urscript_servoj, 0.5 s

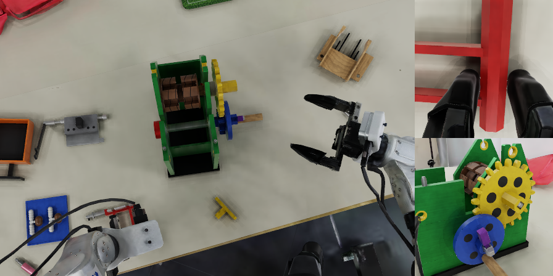R joints -12 -55 -2 5 62 -6 60, 298 -172 162, 55 83 11, 83 -55 -1, 81. L joints -100 86 -115 -34 -39 36 -28, 202 169 15, 7 -18 -98, -100 0 -7, 15. Camera 149 32 835, 24 -7 -97, -27 -96 0
servoj([-0.2070, -0.9668, -0.0302, 0.0946, 1.0786, -0.0995, 1.0458]) # right
rq_move(3) # right
servoj([-1.7447, 1.5080, -2.0058, -0.6006, -0.6870, 0.6225, -0.4873]) # left
rq_move(208) # left

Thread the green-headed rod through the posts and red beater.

rq_move(0) # right
servoj([-1.8842, 1.6095, -1.9753, -0.6809, -0.6879, 0.6863, -0.6386]) # left
rq_move(255) # left
